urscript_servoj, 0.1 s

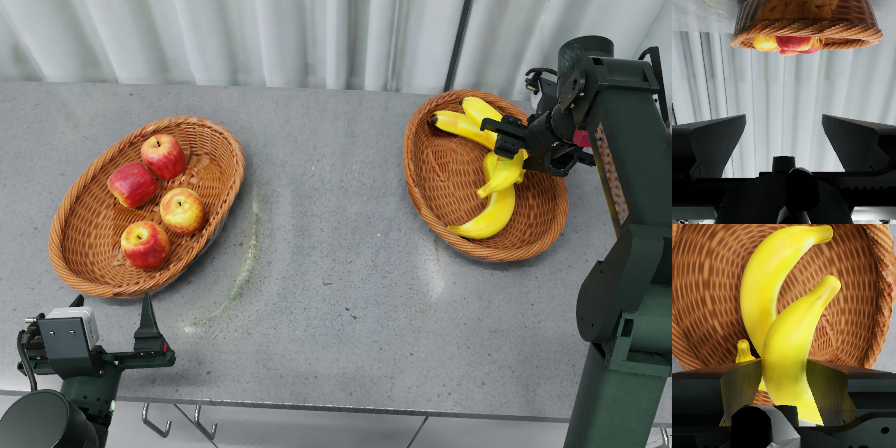R joints -8 129 122 -62 -12 9, 521 -274 125, 37 16 -92, 19 95 24, 37. L joints 0 22 1 14 -3 -1, 265 261 152, 99 5 -11, -6 100 -3, 80. Camera 3 -11 737, 55 1 -84, 1 -100 0
servoj([-0.1353, 2.2536, 2.1281, -1.0807, -0.2117, 0.1652]) # right
rq_move(144) # right
servoj([-0.0031, 0.3832, 0.0252, 0.2430, -0.0558, -0.0130]) # left
rq_move(13) # left

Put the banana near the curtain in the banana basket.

servoj([-0.0541, 2.2518, 2.0189, -0.9540, -0.1735, 0.2494]) # right
rq_move(253) # right
rq_move(7) # left
